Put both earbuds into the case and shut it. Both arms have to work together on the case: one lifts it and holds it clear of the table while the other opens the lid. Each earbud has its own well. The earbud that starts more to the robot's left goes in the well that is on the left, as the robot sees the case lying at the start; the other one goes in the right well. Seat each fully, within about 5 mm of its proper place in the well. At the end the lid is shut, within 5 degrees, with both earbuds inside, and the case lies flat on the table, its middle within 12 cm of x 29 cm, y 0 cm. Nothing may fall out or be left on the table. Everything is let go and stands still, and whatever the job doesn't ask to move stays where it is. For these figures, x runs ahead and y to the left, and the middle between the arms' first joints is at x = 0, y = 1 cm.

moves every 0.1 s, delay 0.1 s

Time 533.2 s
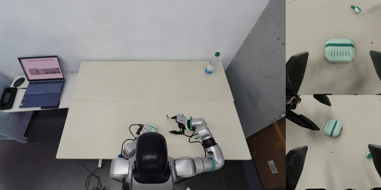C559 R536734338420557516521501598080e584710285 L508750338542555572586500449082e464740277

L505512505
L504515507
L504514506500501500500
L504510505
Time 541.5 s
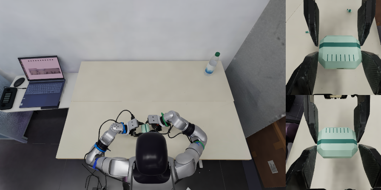C559 R500727331426566487483500599054e569708310 L499728330589543515517500401053e433719287

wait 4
R501500500499500504490 L500499501500500496490
R502499500499500508490 L500499501501500492490
R502497501498500514490 L500498502503500485490
R503494502498500518490 L500496503505500481490
R503492503498500521490 L499495503506500479490
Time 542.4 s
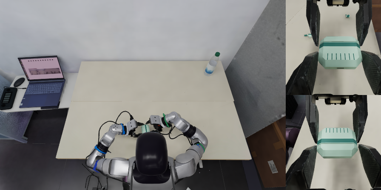C559 R501727330418555485484502599054e570713306 L500729330594529515516498401054e435722283

R503491503498500522490 L499495503506500479490
R503492503498500522490 L498496502506500479490
R503493502497500522490 L499496501506500479490
R502493501497499522490 L499497500506500479490
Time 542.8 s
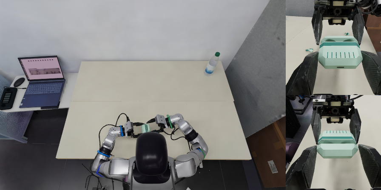C559 R502726331406531485484501599053e570720300 L499728330599503516516498401053e440729278

R502493501497499522490 L500496500506500479490
R502494500497499522490 L500497499505500479490
R502494499496499522490 L500496498505501478490
R501494498496499519490 L500496498505501481490
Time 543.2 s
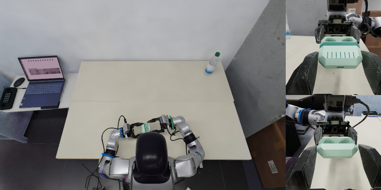C559 R502725331401506484484500599053e567726296 L499727331596477517517499401053e448734277

R501495498497499515490 L501497498504501485490
R501496498498499509490 L501497498503501492490
R500497498498499505490 L502497497502501496490
R500497498498499503518 L502497497
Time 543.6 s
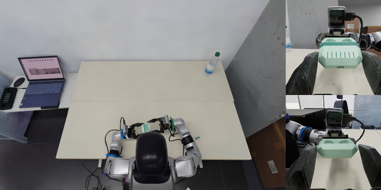C559 R502724332401494484484499599053e564728294 L499727331593466516517499401053e452737277

R500498498498499502518 L502498497
R500498498499499501513 L502498497
R499497498 L502499497
R499497498 L502499497
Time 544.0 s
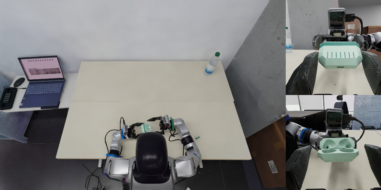C559 R503724331401493484484501599071e564728294 L499727331592465516517500402053e452737277

R500498498 L502499498
L501499499
hold
hold
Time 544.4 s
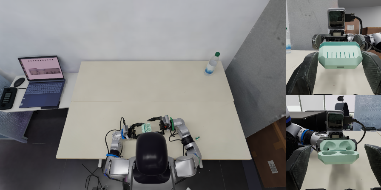C559 R503723331402492484483501599071e565728294 L499726331592465516517500401053e452737277

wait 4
R505501501
R510501502
R521502505
R530501507
R533501506500506500466 L500498500
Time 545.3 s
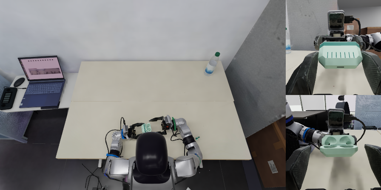C559 R510725332402493484484502599064e568726292 L499726331592464515517500401053e452736278

R533499505500510499466e523488487 L500496500500502500490
R528496502500514497479e527487478 L498487501500506499490e487493510
R522493500501517497500 L496479501499510498490e483489516
R518492499501520498500 L495469501499513497490
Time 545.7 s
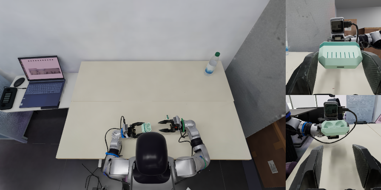C559 R519725332400497498498504600037e574723286 L499722331593464509510501400053e450735281

R519491501501521496500 L494464502498515496490
R520490501501521496500 L494470502499513497490
R520490501501521495500 L494478501498509497490
R521490501501522495500 L495489501498504498490
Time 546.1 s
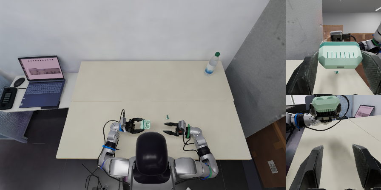C559 R526724331403503524524506597037e580719273 L498712331592460494494500400053e445731287

R521489502502522495500 L496495502
R522490502502522495500 L497498502
R522491502502522494500 L498499503e493494502
R522493501501522494500 L498499503e493494502
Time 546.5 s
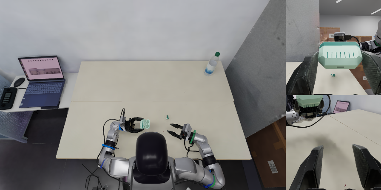C559 R534723330413510548549504587037e582714262 L497711331591460492491499400053e445730288

R522493501500521494500 L498499502
R522497500499521495500 L499499502
R522500500498522496500 L498500502
R522504500497522496500 L499500501
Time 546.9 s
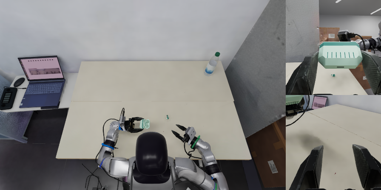C559 R541722330429515569570504572037e580709252 L497710331591460493492499400053e444729289

R521506499497522495500 L499500501
R521508498496522495500
R521508498496522496500e492489482
R521508497495521496500e493488485 Le495495502
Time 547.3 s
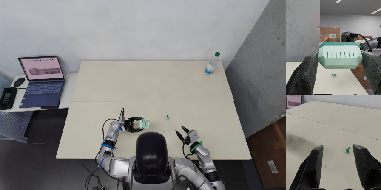C559 R548724329450521584586505551037e576707244 L497710331591460493493499400053e443729289

R520508497495521496500 Le494495502
R520508497496521496500
R520510496495522496500
R521512495494522496500
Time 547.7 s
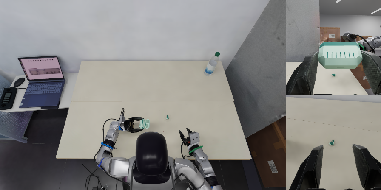C559 R554726329473527593596504527037e574705240 L497710331591459493492499400053e442728289

R520511494494521496500e497494494
R520513493493521497500e499495497
R519515493494521498500
R518517494494522500500
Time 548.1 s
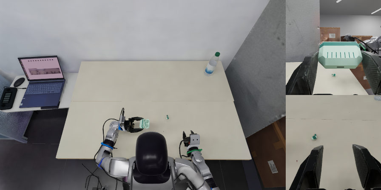C559 R561730327498534594600502501037e573705239 L497710331591460493492499400053e442728289

R516519493494522500500e502507505
R514520493494521501500
R514519493495522502500 Le496496502
R515522492494521501500 Le495495502
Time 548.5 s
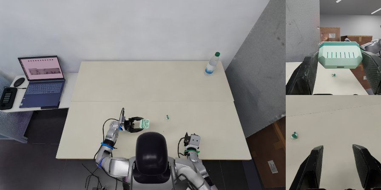C559 R567737326524540589596504472037e572711241 L497710331591460493492500400053e442728289

R516524490493521501500
R518525490492521500500e494518509
R517525490492522501500e494518511
R516524490492521501500
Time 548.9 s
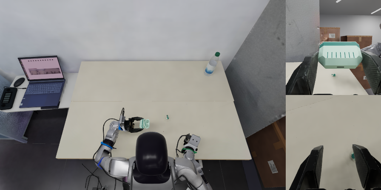C559 R571743325542545579587503452037e569718244 L497710331591460493492499400053e441727289

R514522490493519502500
R511518491494514500500
R510515492495512500500
R509512493496510500500
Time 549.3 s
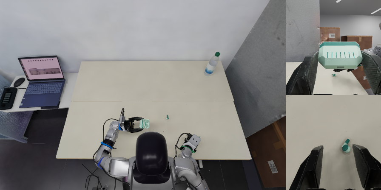C559 R575749323555551566575503434037e566724248 L497710331591460493492499400053e441727289

R508510494497509499500
R507510494497508500500
R506508494497507499500e499503503
R506507494497507499500e499503504
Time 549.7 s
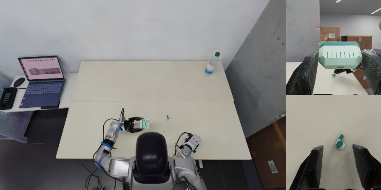C559 R577752322560553560570501429037e564726250 L497710331591460493492499400053e440726290

R506508495497507500500 Le496495502
R504506495498506500500 Le496495502
R503503496499503499500
R502501496
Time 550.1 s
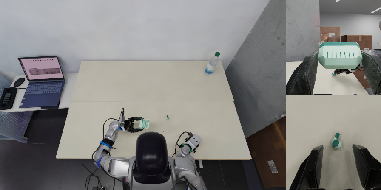C559 R578754321563555555566501425037e564727251 L497710331591460493492500400053e440726290

R502501497
R502501497
R502501497
R501500498
